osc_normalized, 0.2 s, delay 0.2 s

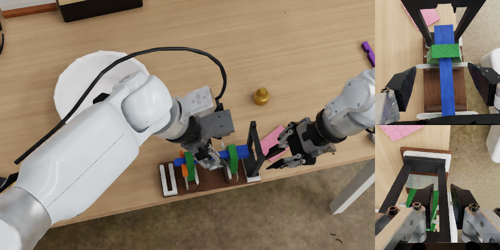R 502 -181 85, 7 51 -86, -100 3 -6, 22. L 544 -87 107, -3 -50 -86, -100 5 1, 64. Camera 181 80 1010, 44 -11 -89, -24 -97 0

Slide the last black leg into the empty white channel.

[0.003, 0.001, 0.005, -0.002, -0.006, -0.001, 0.55, 0.004, 0.002, 0.011, 0.000, 0.000, 0.000, -0.28]
